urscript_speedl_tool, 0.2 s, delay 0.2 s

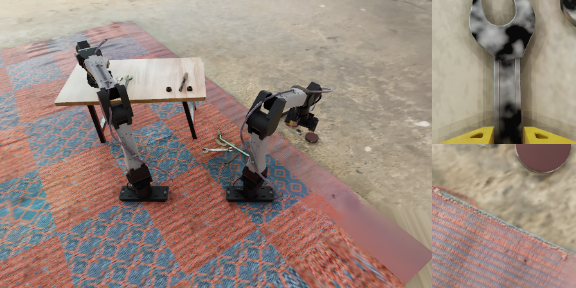R 382 833 1014, 21 90 37, 87 0 -50, 78. L -495 690 1123, -6 83 55, 100 2 8, 13. Camera 990, 0 68 73, 100 0 0

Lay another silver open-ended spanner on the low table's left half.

speedl(in_tool([0.000, 0.000, 0.000, 0.00, 0.00, 0.00]), a=5) # right
rq_move(40) # right
speedl(in_tool([-0.002, -0.001, 0.000, 0.00, 0.01, -0.01]), a=5) # left
rq_move(232) # left
